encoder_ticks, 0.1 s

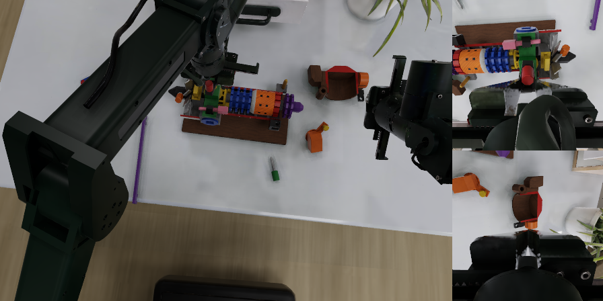R joints 2 107 63 -9 1 89, 461 -239 212, 56 3 -83, 83 2 56, 0. L joints -22 147 131 -64 -3 -16, 496 61 191, 15 -2 -99, 12 99 0, 22. Camera 207 12 773, 24 2 -97, 7 -100 0
2071,3268,2766,1951,2062,3066,0,1795,3721,3544,1321,2017,1866,22

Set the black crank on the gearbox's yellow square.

2071,3268,2766,1951,2062,3066,0,1795,3716,3529,1333,2017,1867,0
